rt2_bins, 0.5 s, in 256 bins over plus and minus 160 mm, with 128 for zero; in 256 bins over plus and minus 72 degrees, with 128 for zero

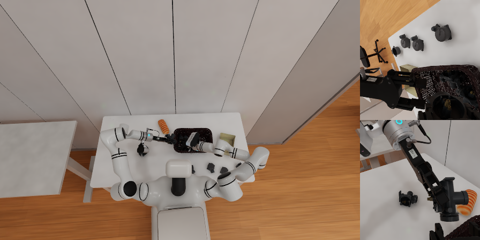R 349 -29 232, 42 67 -62, 85 -53 0, 51. L 369 42 236, 6 -81 -59, 34 57 -75, 54. Camera -190 -2 1444, 51 -3 -86, -5 -100 0

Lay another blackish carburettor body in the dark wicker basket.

0 131 134 125 128 128 129 44 128 128 128 128 128 128 202
